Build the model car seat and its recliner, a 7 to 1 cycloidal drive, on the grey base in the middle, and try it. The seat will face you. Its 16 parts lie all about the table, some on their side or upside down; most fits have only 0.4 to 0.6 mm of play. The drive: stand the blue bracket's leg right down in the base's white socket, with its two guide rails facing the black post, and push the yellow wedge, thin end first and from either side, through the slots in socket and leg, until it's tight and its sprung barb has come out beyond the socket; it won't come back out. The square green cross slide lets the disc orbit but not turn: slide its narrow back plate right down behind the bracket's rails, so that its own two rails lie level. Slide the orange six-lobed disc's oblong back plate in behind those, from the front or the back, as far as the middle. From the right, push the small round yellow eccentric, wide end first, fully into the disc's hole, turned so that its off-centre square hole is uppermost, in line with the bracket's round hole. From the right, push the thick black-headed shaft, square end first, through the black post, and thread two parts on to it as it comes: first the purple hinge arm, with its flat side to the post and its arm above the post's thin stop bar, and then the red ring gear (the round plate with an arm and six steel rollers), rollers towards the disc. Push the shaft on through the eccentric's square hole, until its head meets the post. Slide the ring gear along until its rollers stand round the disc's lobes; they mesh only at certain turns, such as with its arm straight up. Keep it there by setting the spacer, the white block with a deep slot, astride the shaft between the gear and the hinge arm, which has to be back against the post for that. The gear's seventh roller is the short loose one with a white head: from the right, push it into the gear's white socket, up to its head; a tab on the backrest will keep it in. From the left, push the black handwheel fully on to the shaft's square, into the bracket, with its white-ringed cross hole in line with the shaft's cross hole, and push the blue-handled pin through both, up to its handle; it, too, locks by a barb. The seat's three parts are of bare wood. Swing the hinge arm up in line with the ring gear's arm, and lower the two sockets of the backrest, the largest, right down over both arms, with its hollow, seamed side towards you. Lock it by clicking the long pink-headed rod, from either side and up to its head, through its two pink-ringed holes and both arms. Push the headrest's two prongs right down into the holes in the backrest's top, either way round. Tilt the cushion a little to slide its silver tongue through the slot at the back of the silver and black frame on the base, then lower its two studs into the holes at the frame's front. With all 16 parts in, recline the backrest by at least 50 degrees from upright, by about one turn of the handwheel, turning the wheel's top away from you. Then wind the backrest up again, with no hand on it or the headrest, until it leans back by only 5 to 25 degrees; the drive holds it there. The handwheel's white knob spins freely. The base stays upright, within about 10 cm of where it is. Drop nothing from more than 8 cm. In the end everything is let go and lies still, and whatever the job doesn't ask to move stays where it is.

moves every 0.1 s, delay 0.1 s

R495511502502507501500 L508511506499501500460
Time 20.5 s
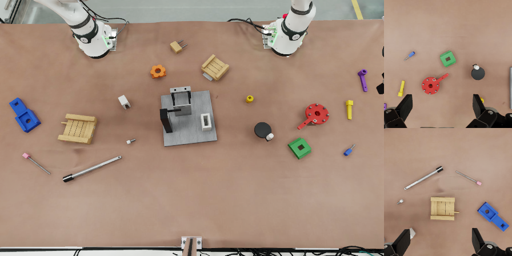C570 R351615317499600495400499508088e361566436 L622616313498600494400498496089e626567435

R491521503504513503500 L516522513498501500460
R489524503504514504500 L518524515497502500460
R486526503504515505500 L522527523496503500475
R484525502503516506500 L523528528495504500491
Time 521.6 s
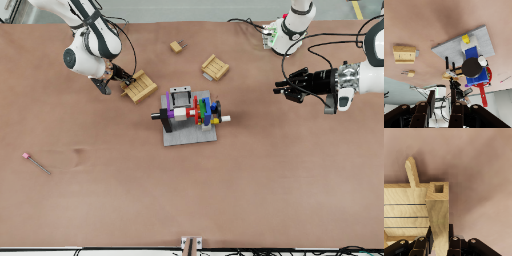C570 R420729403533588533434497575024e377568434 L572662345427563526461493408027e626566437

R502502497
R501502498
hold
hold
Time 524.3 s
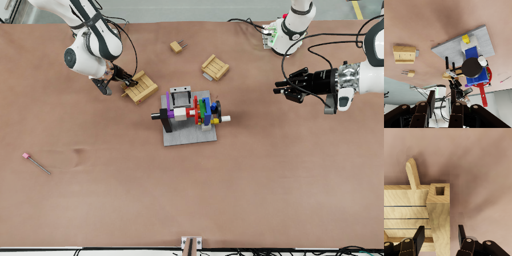C570 R421730402535589531434500575053e377569433 L572662345427563526461493408027e626566437

R488472492 L472506508489507499518
R487470490 L470507509489507499517
R490463486496500497500 L464507513486508499500
R494461485494499493500 L462507514484509500500
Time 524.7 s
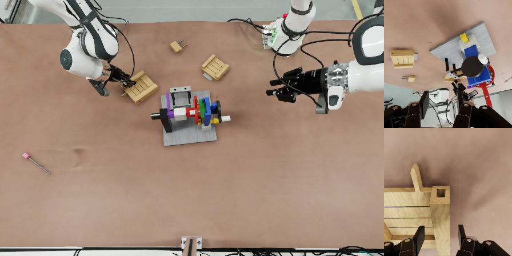C570 R419726400535588532433499575053e375568435 L565664347430566526455488411045e624566438

R496464488493498493500 L464506513484509501500
R498469488491496490479 L462506515483509501500
R501474488489495488479 L460506515482510500500
R503479491489495487480 L464506514483509500500
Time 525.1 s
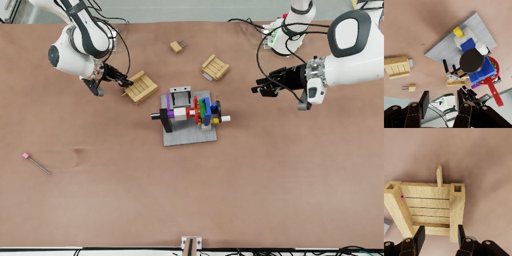C570 R420718393542587527433509574043e371565441 L553666350433570523447475419045e622565441

R508481490489496485500 L462506515483510500500
R511482489488496484500 L461506514483511500500
R512482488489496485500 L464506513484510500500
R514482486489496485500 L462506513484511500500
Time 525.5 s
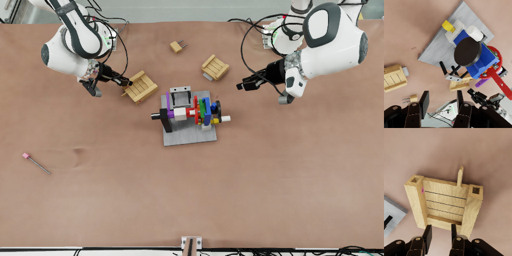C570 R422714389552583521432526568032e369565443 L541668354436575518438464430045e620565445

R517481482488496484500 L461507513483512499500
R517482482489497484500 L464506512485511499500
R517484480488497484500 L461507513485512499500
R517486479488497484500 L460508512484513499500
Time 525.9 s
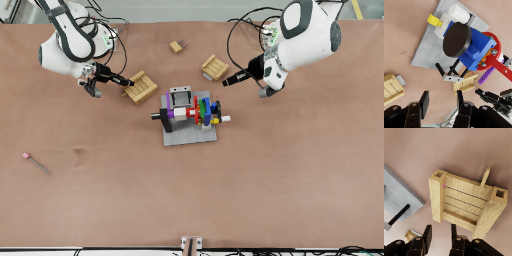C570 R426710385563576515434543562032e368565442 L529671358439578513430455444045e618565446

R515489480490497486500 L463508510485512499500
R516492479490496485500 L461511510485513498500
R517494477490496485500 L458513510485513498500
R516497478490497486500 L461514508487513497500
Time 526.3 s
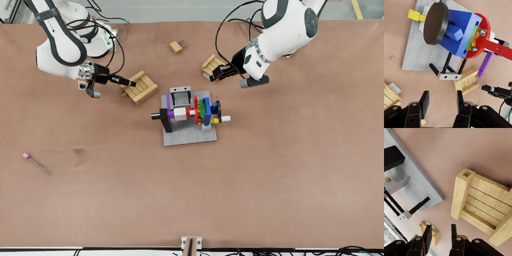C570 R431705380574566510439559553032e368565441 L517671363441581507424449459045e615565447

R516498477490497486500 L459516508487514496500
R517498476490496485500 L457515506486515495500
R516498478490497486500 L458513503487515496500
R516498476490497486500 L454513503487515496500
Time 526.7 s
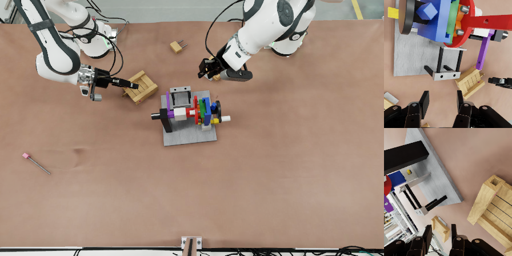C570 R436702375583555507447573544032e369567435 L507674368446584503418448476045e612566445

R516498476490497485500 L452513504487515496500
R516498478490497486500 L454513503488513496500
R516498477490497486500 L452513505488513496500
R517498476490497485500 L450514505488514496500
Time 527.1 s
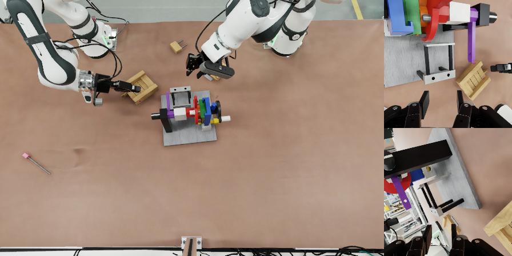C570 R440699369590543506458584533032e370570427 L495677371450587498414450496045e608568441

R516499478490497487500 L453513504490512496500
R516499477490497486500 L450514505490513496500
R517499477490497485500 L449515504489513496500
R517499479491497486500 L453514503490512496500
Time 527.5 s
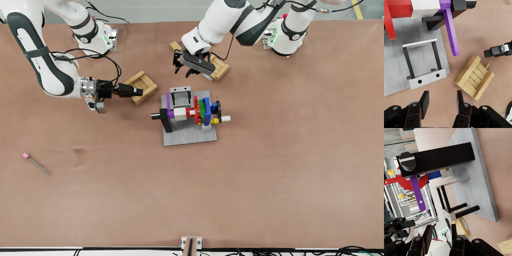C570 R445696364595530506470593522032e372574419 L483680376454589494412455514045e602570436

R518500478490497486500 L452516503490512496500
R519500478489497485500 L451518503490513495500
R519500479490497486500 L454517502490512495500
R521500480491497486500 L453520503490513494500
